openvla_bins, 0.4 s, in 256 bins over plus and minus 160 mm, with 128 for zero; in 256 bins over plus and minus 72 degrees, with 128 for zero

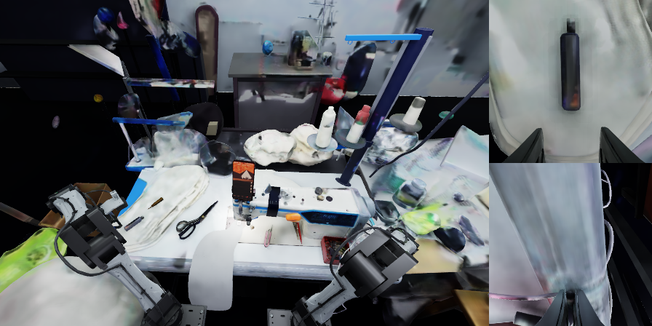R 434 406 809, -16 68 72, -22 68 -70, 8. L -519 242 867, 24 48 84, 73 48 -48, 38. Camera 882, 0 -70 -71

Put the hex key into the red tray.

126 76 90 142 126 120 6 128 128 128 128 128 128 100
